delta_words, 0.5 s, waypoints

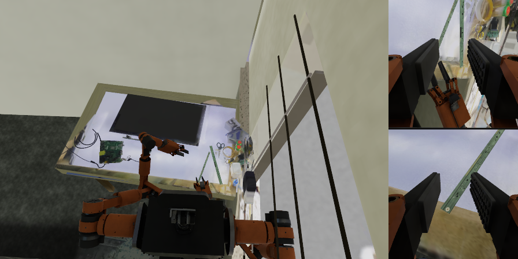R 37 1379 507, -16 58 80, 98 0 19, 32. L -59 1190 605, 62 78 11, 77 -63 12, 31. Camera 1408, 0 84 55, 100 0 0

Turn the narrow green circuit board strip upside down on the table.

R left 1 down 5 away 2 tipnear 1 ccw 1 open 2 L right 0 open 1
